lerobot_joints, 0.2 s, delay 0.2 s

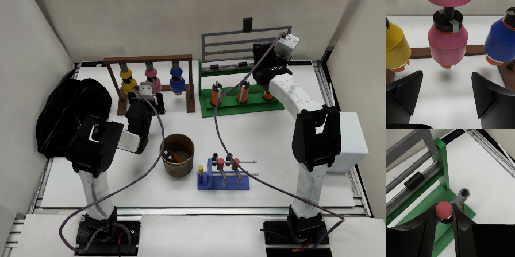R joints 14 116 97 -16 46 28, 546 -288 194, 72 -57 -40, -62 -78 -1, 20. L joints -17 112 43 64 -13 -2, 487 193 105, 99 -7 -8, -7 -100 1, 73. Camera -178 14 954, 52 1 -85, 0 -100 -2
{"right_j1.pos": 13.6, "right_j2.pos": 116.1, "right_j3.pos": 97.0, "right_j4.pos": -16.5, "right_j5.pos": 45.7, "right_j6.pos": 27.7, "right_grip.pos": 24, "left_j1.pos": -17.5, "left_j2.pos": 112.2, "left_j3.pos": 43.1, "left_j4.pos": 63.9, "left_j5.pos": -13.3, "left_j6.pos": -2.0, "left_grip.pos": 87}

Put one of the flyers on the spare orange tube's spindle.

{"right_j1.pos": 13.7, "right_j2.pos": 117.0, "right_j3.pos": 95.3, "right_j4.pos": -14.9, "right_j5.pos": 45.7, "right_j6.pos": 27.5, "right_grip.pos": 0, "left_j1.pos": -17.5, "left_j2.pos": 112.2, "left_j3.pos": 43.1, "left_j4.pos": 63.9, "left_j5.pos": -13.3, "left_j6.pos": -2.0, "left_grip.pos": 87}
